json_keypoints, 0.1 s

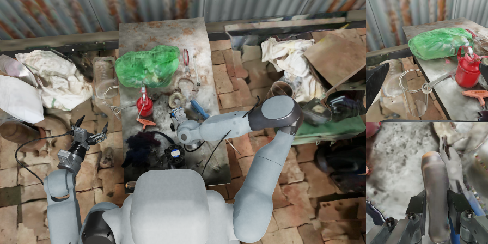R 461 -12 34, 46 16 -87, 35 -94 1, 24. L 417 319 229, 92 -28 -27, -30 -95 -2, 101. Camera 8 -21 1276, 34 -2 -94, -3 -100 0
{"right": {"points": [405.8, -31.4, 138.4, 453.6, 8.9, 33.6, 469.2, -32.6, 34.1]}, "left": {"points": [306.3, 352.6, 261.4, 398.7, 261.0, 227.5, 434.8, 376.8, 230.0]}}

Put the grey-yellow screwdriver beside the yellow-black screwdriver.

{"right": {"points": [402.8, -27.0, 175.3, 453.2, 8.4, 71.8, 462.1, -9.5, 72.0]}}
